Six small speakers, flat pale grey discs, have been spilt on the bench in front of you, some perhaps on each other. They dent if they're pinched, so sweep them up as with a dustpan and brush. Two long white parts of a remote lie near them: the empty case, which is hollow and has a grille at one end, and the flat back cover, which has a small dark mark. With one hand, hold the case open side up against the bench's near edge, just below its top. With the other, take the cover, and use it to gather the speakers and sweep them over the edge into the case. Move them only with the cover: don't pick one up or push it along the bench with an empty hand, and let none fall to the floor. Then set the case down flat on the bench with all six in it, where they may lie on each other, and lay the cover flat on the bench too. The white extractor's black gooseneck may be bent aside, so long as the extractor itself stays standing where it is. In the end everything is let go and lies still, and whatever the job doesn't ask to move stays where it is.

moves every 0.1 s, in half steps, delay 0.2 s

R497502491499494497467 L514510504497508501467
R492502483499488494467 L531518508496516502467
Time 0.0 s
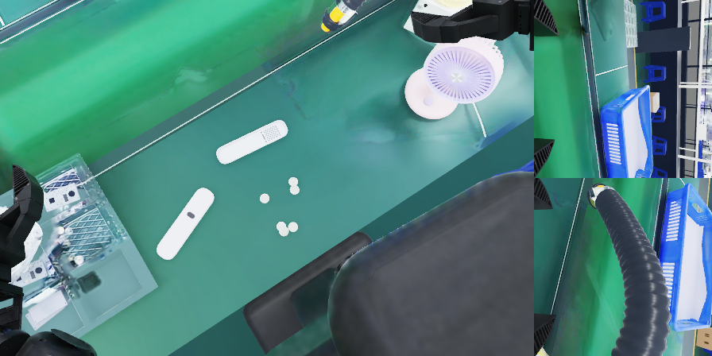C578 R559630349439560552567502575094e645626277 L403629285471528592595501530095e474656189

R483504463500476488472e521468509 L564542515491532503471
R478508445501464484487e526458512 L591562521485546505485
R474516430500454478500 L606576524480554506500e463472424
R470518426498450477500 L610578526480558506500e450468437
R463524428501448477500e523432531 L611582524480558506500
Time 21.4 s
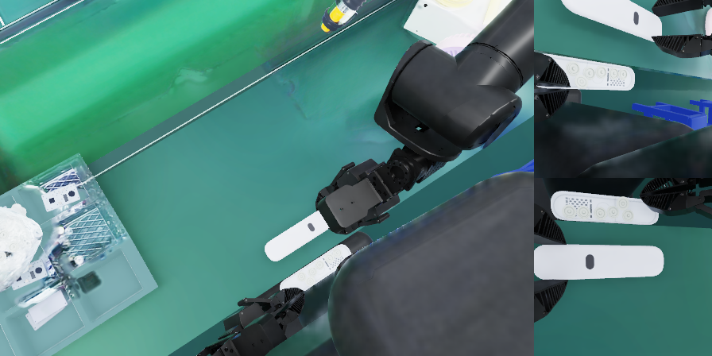C578 R529676270465591478448500585035e606585330 L516684235565564540553500415001e467612131

R499500502500500500490
hold
R495502511502500501504 L501496498
R491504518 L499490497
R484510532500502500490 L498478499
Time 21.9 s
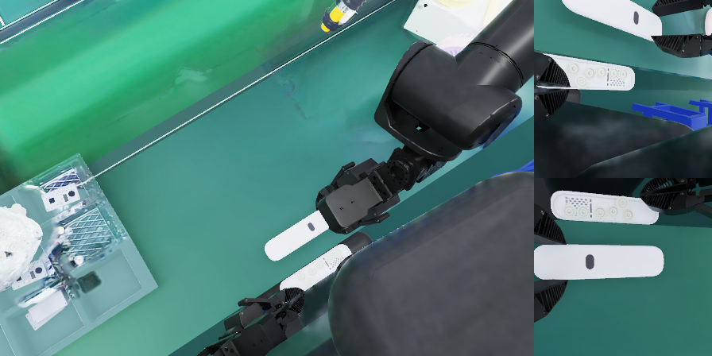C578 R529676270465591478448500585035e606585330 L516684235565564540553500415001e468613131

R478516545 L500472500
R477518550500502500504 L491478513
R478518545 L484486525
R484518535500502500490 L472492539
R490518522 L469494544503500499499
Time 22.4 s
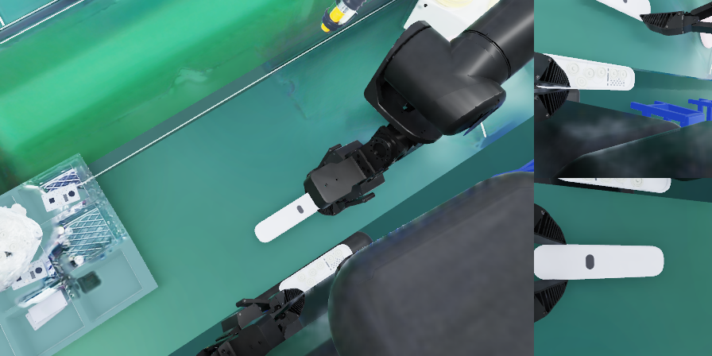C578 R524679279464591478448499585035e607585329 L515680236565564540552499415001e467612131

R496518509500500500504 L469500544
R498516503 L471504541
R500512500498500499490 L480508530
R500508500 L488512518
R501506498498500499504 L495512508
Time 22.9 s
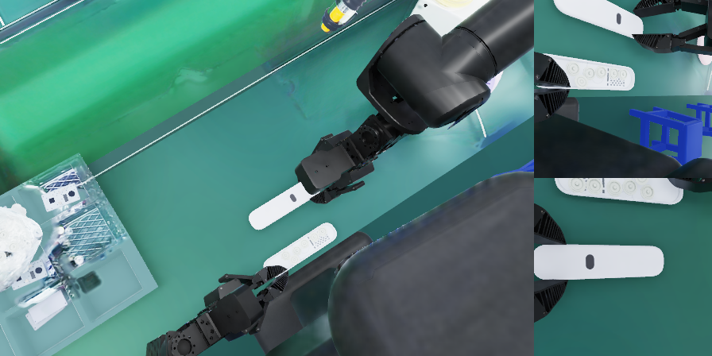C578 R522682284463591480448498585035e607586330 L508680246565564541553500415001e464621136

R502504497 L498508506
R501502498498500499490 Le509508501
Le510506499
R501500498500500500504
hold
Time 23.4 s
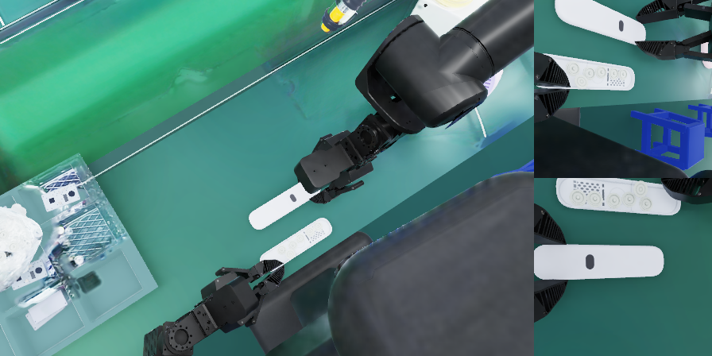C578 R522683284464591479448499585035e606586330 L507682248565564540553500415001e464624139

R501500498500500500490
hold
R500500500500500500504
R500500500500500500514 L500500500500500500514
R500500500500500500513 L500500500500500500509
